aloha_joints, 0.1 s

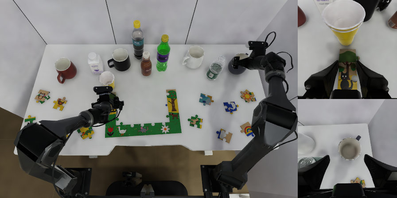R joints -24 117 -96 17 41 -30, 504 -478 109, 56 -3 -83, -5 -100 0, 99. L joints -33 100 -44 74 23 -102, 352 174 17, 58 4 -81, 6 -100 0, 49. Camera 0 -8 850, 39 -1 -92, -1 -100 0
[-0.576, 1.750, -0.770, 1.284, 0.406, -1.779, 0.49, -0.416, 2.046, -1.668, 0.291, 0.711, -0.517, 0.99]

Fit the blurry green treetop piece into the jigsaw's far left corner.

[-0.576, 1.750, -0.770, 1.284, 0.405, -1.779, 0.43, -0.429, 1.995, -1.663, 0.281, 0.744, -0.509, 1.00]
